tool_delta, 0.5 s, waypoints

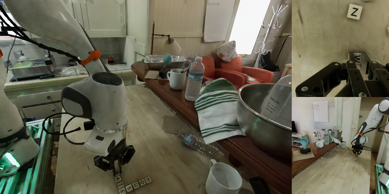R -89 461 325, 0 100 -1, 91 1 42, 17. Camera 477, 1 46 89, 100 -3 0

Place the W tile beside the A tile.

R502498500500501499483
